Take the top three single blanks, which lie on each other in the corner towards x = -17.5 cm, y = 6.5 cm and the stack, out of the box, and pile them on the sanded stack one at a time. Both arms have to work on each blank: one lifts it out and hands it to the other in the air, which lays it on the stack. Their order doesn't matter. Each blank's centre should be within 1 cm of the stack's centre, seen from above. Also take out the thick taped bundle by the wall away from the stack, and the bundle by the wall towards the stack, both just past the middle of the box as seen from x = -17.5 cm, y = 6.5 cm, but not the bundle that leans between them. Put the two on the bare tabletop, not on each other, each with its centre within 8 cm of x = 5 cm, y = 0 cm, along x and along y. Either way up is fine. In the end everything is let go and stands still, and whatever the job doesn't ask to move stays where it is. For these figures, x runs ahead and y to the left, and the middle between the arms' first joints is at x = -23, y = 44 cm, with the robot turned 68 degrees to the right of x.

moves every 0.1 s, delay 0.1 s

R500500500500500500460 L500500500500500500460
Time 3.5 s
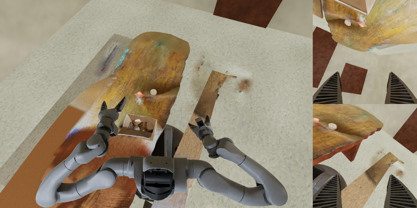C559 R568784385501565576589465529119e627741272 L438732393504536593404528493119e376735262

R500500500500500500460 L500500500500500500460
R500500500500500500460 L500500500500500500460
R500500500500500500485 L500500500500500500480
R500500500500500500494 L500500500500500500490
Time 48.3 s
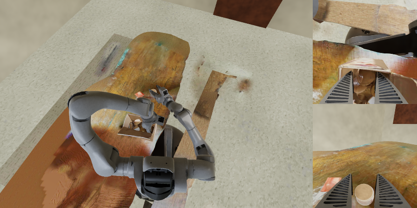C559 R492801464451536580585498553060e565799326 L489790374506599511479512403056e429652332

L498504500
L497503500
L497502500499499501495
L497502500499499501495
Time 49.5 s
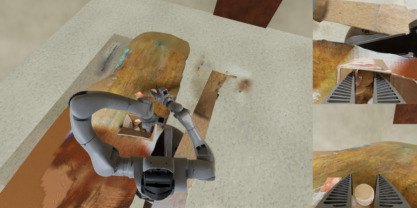C559 R492801464451536580585498553060e565799326 L489791374506599511479512403045e430653333

hold
hold
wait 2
L496493503500499500500e496499496
L485477507500496500500e485496484
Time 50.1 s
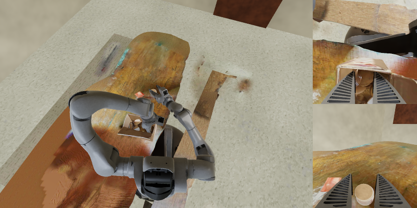C559 R492801464451536580585498553060e565799326 L489791374506599510479511403045e429653332

L473459511500492499500e472495470
L470448510501490498500e466496462
L474450506501490497500e468499463
L483466503501493497500e478501474
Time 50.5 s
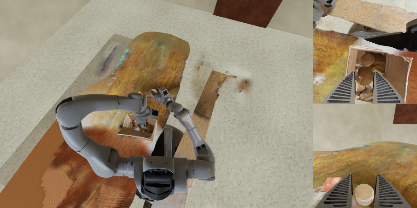C559 R492801464451536580585498553060e565799326 L479776376505599509489510401045e419651323

L493484503501497498500e490501488
L498495502
L499499501
hold
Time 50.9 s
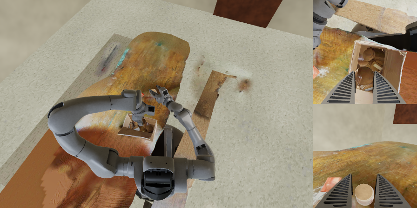C559 R492801464451536580585498553060e565799326 L476770376507599510493511401045e414652318

hold
L504498509500497497500e498502503
L515495531501491489500e491508512
L523493560502483479500e482516522
L517491588504474472500e474525528
L495493608505467471500e470531530
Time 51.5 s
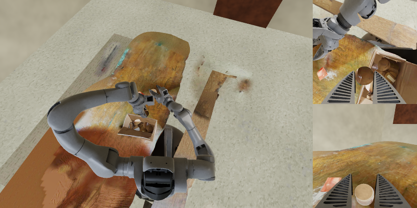C559 R492801464451536580585498553060e565799326 L481768394524596516514512402045e410656323

L464502614505463474500e470535528
L439513604504463479500e473535524
L433519580503469486500e479530517
L452516547501480492500e487520511
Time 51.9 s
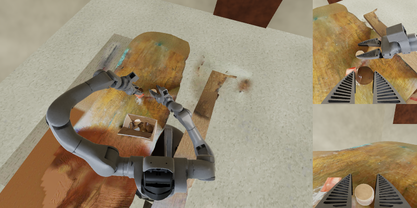C559 R492801464451536580585498553060e565799326 L466770438540583539563506422045e400668333

L480508518500492496500e494509505
L496502504
hold
hold
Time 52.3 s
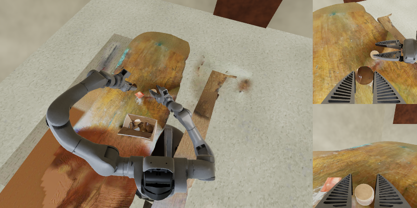C559 R492801464451536580585498553060e565799327 L458773446539581544572502431045e397673336

hold
R492495497502498497500e500499503
R472481490509492489500e501495510
R451466479518487480500e504490519
R443456472523485476500e508486524
R450456469524485476500e509484526
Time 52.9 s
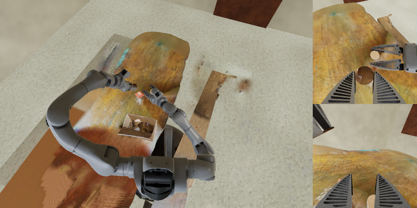C559 R477793458448534578574473561060e566796331 L458773446540581544572502431045e397673336

R463462473522488479500e509485522
R480476482514493487500e506489515
R493488493506498495500e503495507
R500496499
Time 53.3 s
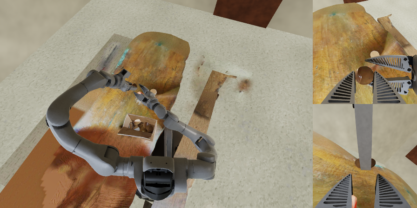C559 R463782449444529578555442560060e569792338 L458773446540581544572502431045e397673336

hold
hold
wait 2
R494491499e494496507
R481475494500499499500e481489518
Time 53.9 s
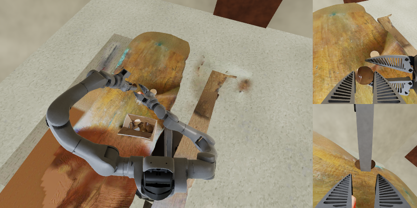C559 R463781449445528579554441559060e568791339 L458773446540581544572502431045e397673336

R476470490e477487520
R484481492e486492511
R494494497
R497501498
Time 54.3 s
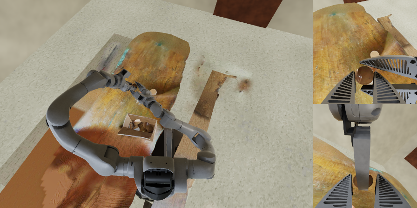C559 R457773447445528578554440560060e563788344 L458773446540581544572502431045e397673336

R498501498
R498502498
R498502498
R499501498
R499501499
hold
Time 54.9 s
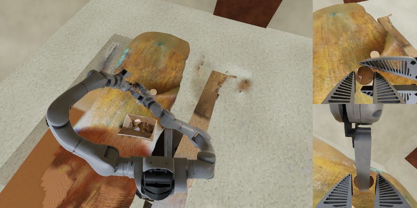C559 R457773447444529578554440560060e563788344 L458773446540581544572502431045e397673336

hold
R500501500500499500495
R500500500500499500495
R500499501500500500495
R500499501500500500495
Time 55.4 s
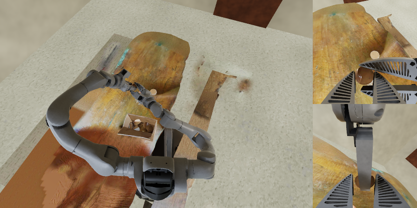C559 R456773446444529578553441561055e563788345 L458773446540581544572502431045e397673336

R501500501500500500495
R501500501500500500495
R500500500500500500495
R500500500500500500495
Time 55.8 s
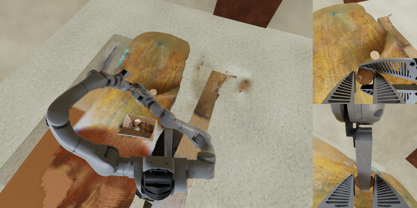C559 R457773446444529578553441560048e563788345 L458773446540581544572502431045e397673336

R500500500500500500495
R500500500500500500495
R500500500500500500509 L500500500500500500514
L500500500500500500511
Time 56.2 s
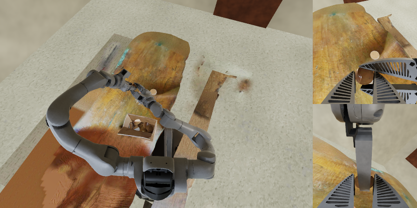C559 R457773446444529578553441560048e563788345 L458773446540581544572502431048e397673336

L500500500500500500505
hold
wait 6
R506508504e508503496
R518525509e522508487
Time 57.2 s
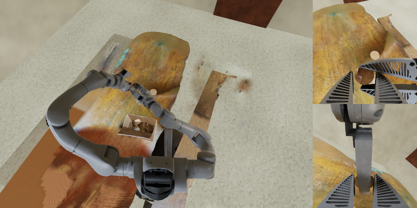C559 R457773447444529578553440560048e564788344 L458773446540581544572502431056e397673336

R522532510e525509484
R514523504e514505490
R504509500
R500503499
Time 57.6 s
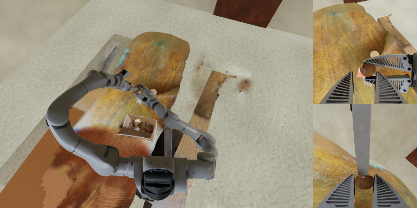C559 R463780449444529578553440560048e570790340 L458773446540581544572502431056e397673336

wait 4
R504504504497501503500e499502497
R515513513490505510500e496509489
R532526525483510518500e493516478
R546541529478513524500e491520469
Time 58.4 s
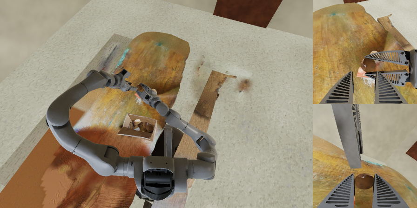C559 R468783454445530578562452562048e569792337 L458773446540581544572502431056e397673336

R556551527477516525500e492520466
R555552520480515522500e494517468
R538538511487510515500e496511478
R516520502494505506500e498505489
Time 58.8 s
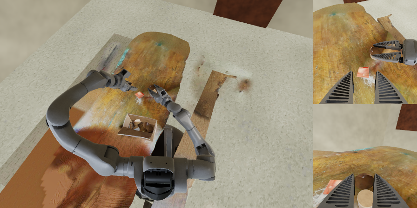C559 R490799464450533580583493555048e566798327 L458773446540581544572502431056e397673336

R503505499
hold
hold
hold
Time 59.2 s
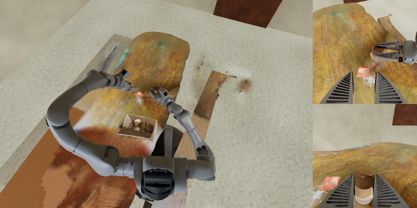C559 R492802464451534581585498552048e566800324 L458773446540581544572502431056e397673336

R500506499499499500500
R500512499498500500500
R501516499497500500500
R500510499
R499508499
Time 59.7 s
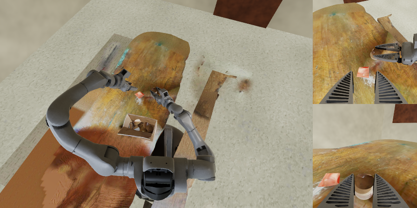C559 R493806464451536580585499552048e566800324 L458773446540581544572502431056e397673336

R499510499
R499510499
R500507500
R500504500
